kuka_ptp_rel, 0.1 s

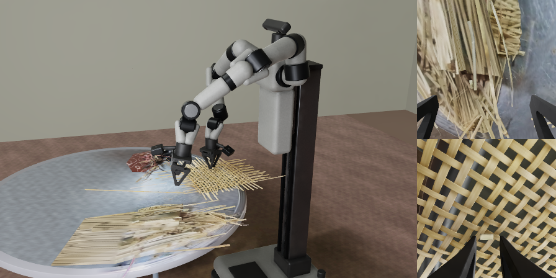R joints -30 57 -82 -130 -52 37 -66, 245 -91 21, -1 0 -100, 81 58 -1, 22. L joints -85 26 -108 -50 105 43 -12, 507 269 160, 20 -5 -98, -29 -96 -1, 89. Camera 910 1703 847, -32 -88 -34, -94 34 0

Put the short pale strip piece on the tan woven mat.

R: PTP_REL {A1 -0.04, A2 -0.07, A3 -0.05, A4 0.06, A5 0.01, A6 0.04, A7 -0.02}
R: GRIP(22.2)
L: GRIP(89.6)
